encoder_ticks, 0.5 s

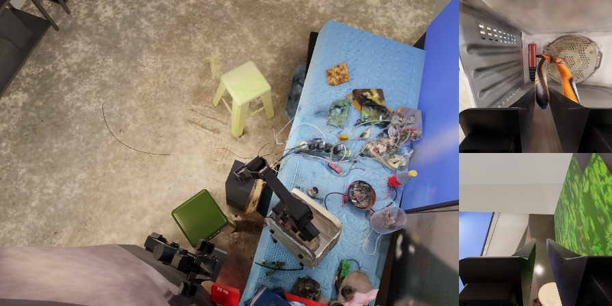R joints 1 4 51 -1 1 0, 46 -229 521, 69 0 73, 1 -100 -1, 15. L joints -30 98 97 -85 0 -97, 278 71 191, 7 -4 -100, 92 -39 8, 15. Camera 72 -128 1578, -11 27 -96, 92 38 0
2056,2090,2627,2040,2054,2051,15,1711,3160,3155,1080,2047,948,15

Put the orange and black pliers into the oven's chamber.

2056,2090,2627,2040,2054,2051,15,1710,3159,3153,1085,2050,947,11
